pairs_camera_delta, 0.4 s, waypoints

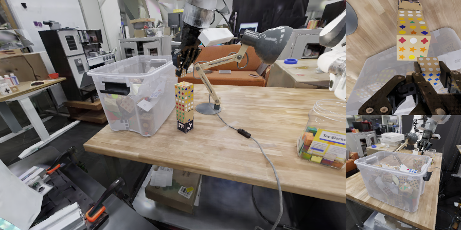R 34 -166 588, -21 67 71, -70 41 -59, 30. Camera 425, -5 -87 -49

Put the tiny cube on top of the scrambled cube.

position x=+17 y=+5 z=+20 rotation rx=-1.5 ry=+0.4 rz=+1.2 grip=-30
